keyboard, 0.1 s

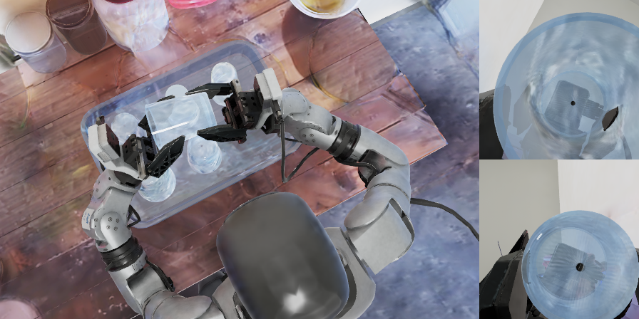R -63 698 249, -80 -55 -23, -30 4 95, 57. L -98 702 239, 63 -61 48, 25 -43 -87, 79. Camera 991, -1 97 25, 100 1 0

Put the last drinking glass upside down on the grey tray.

R> x41 L> a2 f2
